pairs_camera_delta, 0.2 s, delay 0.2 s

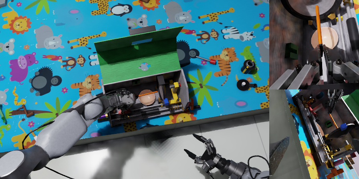R 234 229 1287, -79 -52 31, 26 -76 -60, 100. L 8 32 1327, 56 -12 82, 23 97 -2, 6. Camera 1605, 0 -36 -93

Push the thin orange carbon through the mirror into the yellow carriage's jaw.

R: position x=+0 y=+0 z=+0 rotation rx=+0.0 ry=+0.0 rz=+0.0 grip=-1 | L: position x=+4 y=-14 z=+5 rotation rx=+1.4 ry=+0.8 rz=+1.9 grip=-6
